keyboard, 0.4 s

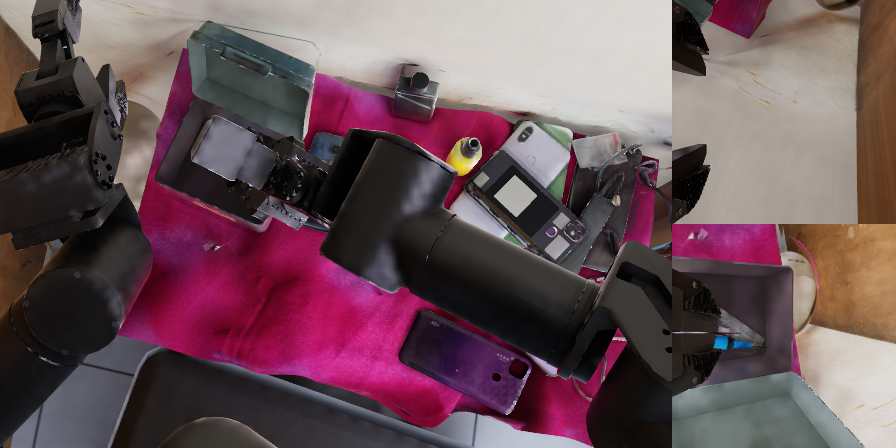R -109 984 226, -44 82 36, 47 -13 87, 1. L -244 799 310, -8 67 74, -27 -73 63, 62. Camera 1060, 0 99 15, 100 0 0

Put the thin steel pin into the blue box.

R> f16 s1 x1
